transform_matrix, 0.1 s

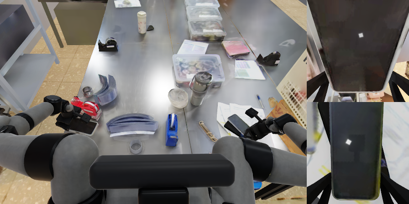R 398 -504 47, 30 17 -94, 51 -86 1, 64. L 446 423 63, 3 16 -99, -97 24 1, 80. Camera -82 19 851, 65 -2 -76, -1 -100 2
right matrix: 0.806 0.510 0.300 0.398 0.483 -0.860 0.166 -0.504 0.343 0.011 -0.939 0.047; gripper: 0.064
left matrix: -0.242 -0.970 0.031 0.446 -0.956 0.244 0.165 0.423 -0.167 0.011 -0.986 0.063; gripper: 0.080

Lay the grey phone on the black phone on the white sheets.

right matrix: 0.809 0.511 0.291 0.393 0.478 -0.859 0.183 -0.510 0.344 -0.008 -0.939 0.031; gripper: 0.023
left matrix: -0.243 -0.970 0.031 0.446 -0.956 0.244 0.165 0.423 -0.167 0.011 -0.986 0.063; gripper: 0.039
